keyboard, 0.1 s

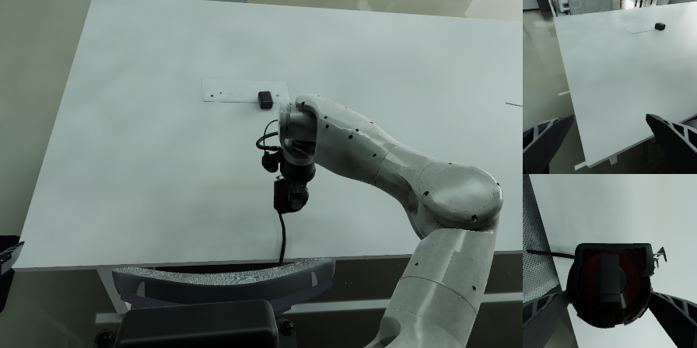R 184 770 502, 12 99 -1, 3 0 100, 78. L -434 741 319, 26 58 78, 95 1 -32, 80. Camera 913, 10 81 58, 99 -12 0

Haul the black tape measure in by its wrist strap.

R> a5 f1 w1 q3 l2 x40
